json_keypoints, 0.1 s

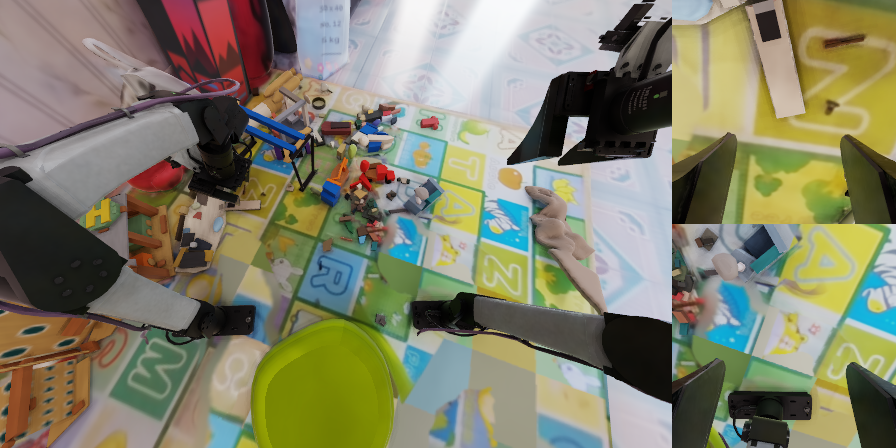R 271 -353 319, 48 0 -88, -2 -100 -2, 87. L 338 263 98, 7 38 -92, 98 -20 0, 72. Camera 62 7 571, 34 -3 -94, -2 -100 2
{"right": {"points": [213.4, -353.9, 424.2, 272.0, -299.8, 319.7, 270.0, -406.8, 318.1]}, "left": {"points": [329.8, 217.7, 209.0, 383.7, 254.2, 98.2, 293.3, 272.3, 98.5]}}

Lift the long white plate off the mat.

{"left": {"points": [337.9, 214.5, 173.6, 380.5, 265.5, 64.5, 293.0, 264.0, 64.8]}}
